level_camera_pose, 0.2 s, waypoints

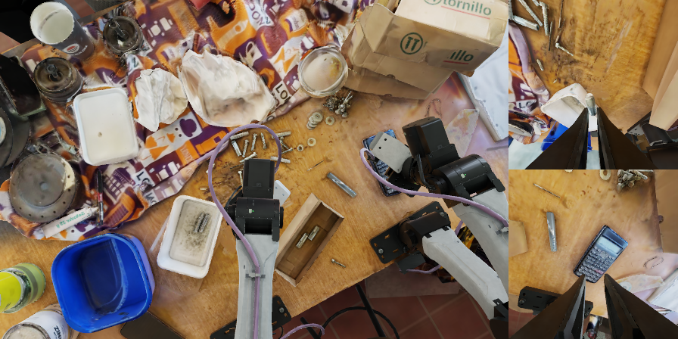R 322 823 39, -5 99 13, 55 -8 83, 24. L -18 810 -74, -14 99 -9, 71 4 -70, 10. Camera 948, 0 100 4, 100 0 0
R580706260495599513555492583024 L496703231486599491571504430010

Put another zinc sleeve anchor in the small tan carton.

R580706260495599513555492583025 L512695215490599491579503439000
